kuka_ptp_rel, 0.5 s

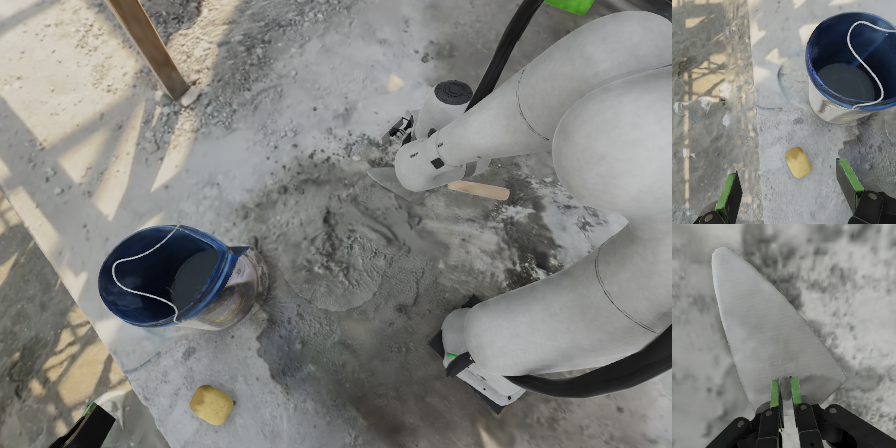R joints -37 11 7 -151 -5 162 -33, 373 -454 34, 0 0 -100, 16 -99 0, 12. L joints 6 -63 5 -161 0 127 9, 350 307 403, 49 1 -87, 2 -100 0, 88. Camera 199 3 876, 25 -24 -94, -69 -73 0

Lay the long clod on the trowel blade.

R: PTP_REL {A1 0.19, A2 2.32, A3 -0.87, A4 0.29, A5 -0.97, A6 2.02, A7 0.26}
R: GRIP(0.0)
